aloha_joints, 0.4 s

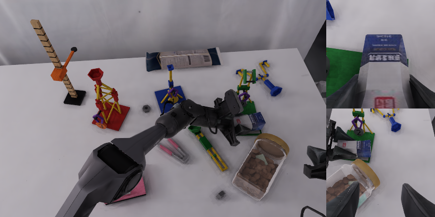R joints -35 45 -29 46 48 -65, 229 -325 200, 78 5 -63, 6 -100 0, 46. L joints -45 153 -125 -71 36 86, 408 -230 29, 12 -85 -51, -99 -14 0, 45. Camera 3 5 707, 58 1 -82, -4 -100 -4
[-0.793, 2.668, -2.173, -1.246, 0.630, 1.506, 0.43, -0.603, 0.779, -0.509, 0.800, 0.844, -1.135, 0.44]

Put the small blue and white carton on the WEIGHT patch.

[-0.785, 2.682, -2.187, -1.283, 0.637, 1.537, 0.39, -0.609, 0.773, -0.510, 0.820, 0.834, -1.149, 0.44]
